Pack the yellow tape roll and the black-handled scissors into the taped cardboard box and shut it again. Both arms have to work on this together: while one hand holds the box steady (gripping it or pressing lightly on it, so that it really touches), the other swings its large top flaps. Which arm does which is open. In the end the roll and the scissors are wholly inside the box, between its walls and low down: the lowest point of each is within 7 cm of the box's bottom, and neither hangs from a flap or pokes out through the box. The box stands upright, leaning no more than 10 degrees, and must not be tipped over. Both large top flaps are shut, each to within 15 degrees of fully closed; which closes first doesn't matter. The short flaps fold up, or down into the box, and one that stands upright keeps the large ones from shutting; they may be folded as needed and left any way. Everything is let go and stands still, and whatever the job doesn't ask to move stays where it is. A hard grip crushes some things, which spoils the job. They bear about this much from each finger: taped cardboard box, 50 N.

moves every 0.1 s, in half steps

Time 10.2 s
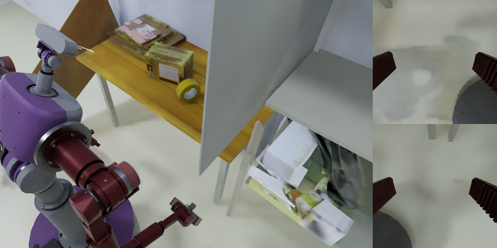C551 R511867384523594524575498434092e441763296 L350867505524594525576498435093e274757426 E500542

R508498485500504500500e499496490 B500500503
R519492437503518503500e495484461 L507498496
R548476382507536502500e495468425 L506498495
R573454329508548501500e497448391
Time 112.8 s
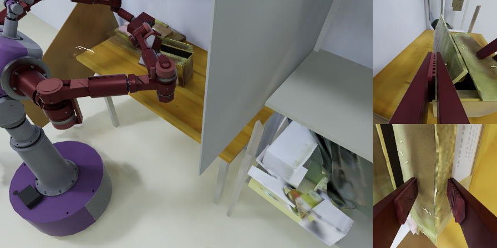C551 R466734552528576559467565431035e484672425 L465720583585532458456501410000e324657584 E500542

L489502478
L488504476
L488504476
L490502479
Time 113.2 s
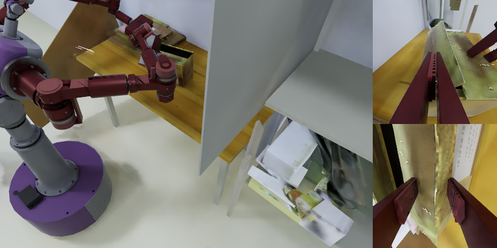C551 R466734552528576559467565431035e484672425 L462721579585532458456501410000e322653586 E500542

L491510484
L491516484
L491520484
L493518482
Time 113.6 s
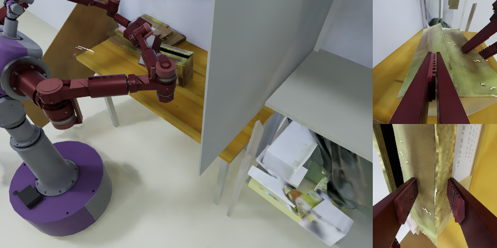C551 R466734552528576559467565431035e484672425 L460724575585532458456501410000e321653587 E500542

L492522488
L492522494
L496516498
L494494502
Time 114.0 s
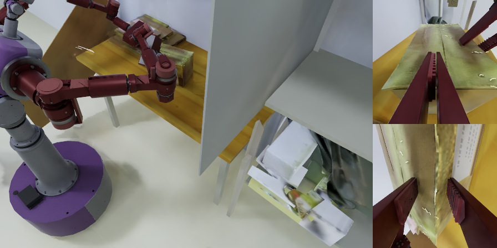C551 R466734552528576559467565431035e484672425 L459728574585532458456501410000e320654588 E500542

L491478505
L490474506
L487476506
L484478509
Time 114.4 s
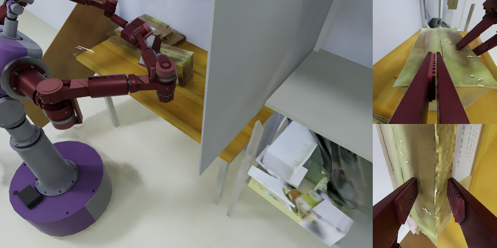C551 R466734552528576559467565431035e484672425 L456724575585531458456500410000e317650590 E500542

L482478510
L484478509
L488480508
L494488505
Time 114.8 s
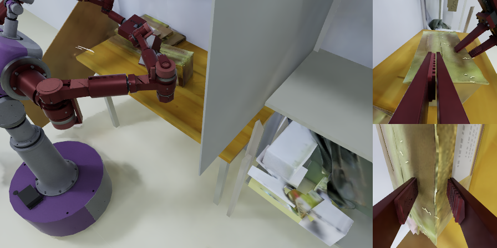C551 R466734552528576559467565431035e484672425 L453720577585531459456500410000e314646591 E500542

L498496501
hold
hold
R500500500500500500520
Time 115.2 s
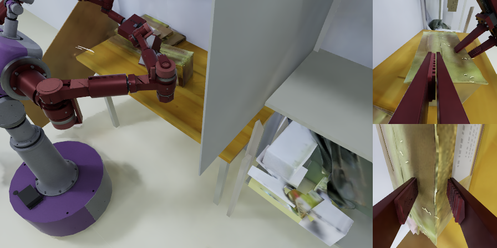C551 R466734552528576559467565431041e484672425 L453719577585531458456500410000e314646591 E500542

R499498498500500500520
R495490491500500500507
R494482487
R491478484
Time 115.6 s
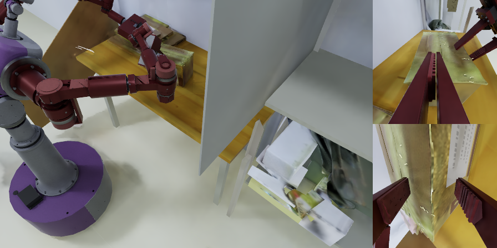C551 R465733549528577558467564431055e485671424 L453719577585531458456500410000e314646591 E500542

R491476484
R495486491
R497484497
R497476497
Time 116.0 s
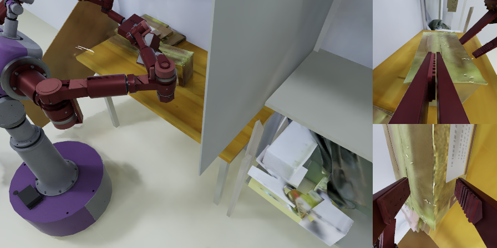C551 R464729548528577558467564431055e485669422 L453719577585531458456500410000e314646591 E500542

R497470497
R499470496
R499480498
R500492500
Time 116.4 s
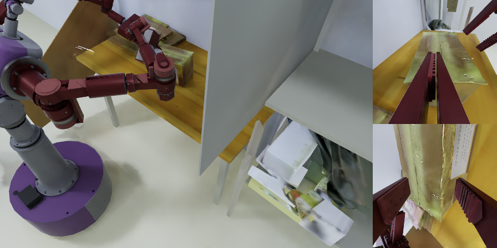C551 R464724547528576558467564431055e485667422 L453719577585531458456500410000e314646591 E500542

hold
hold
hold
hold
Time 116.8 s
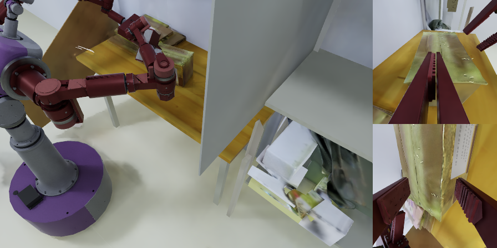C551 R464724547528576558467564431055e485667422 L453719577585531458456500410000e314646591 E500542

hold
hold
hold
hold
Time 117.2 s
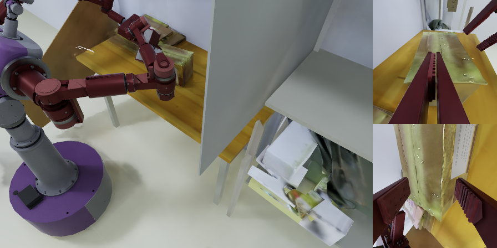C551 R464724547528576558467564431055e485667422 L453719577585531458456500410000e314646591 E500542

hold
hold
hold
hold
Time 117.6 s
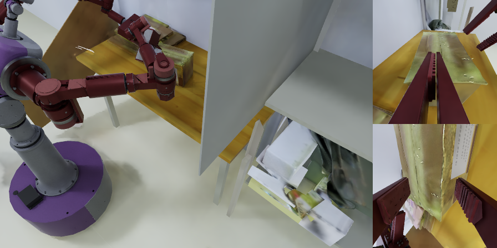C551 R464724547528576558467564431055e485666422 L453719577585531458456500410000e314646591 E500542

done
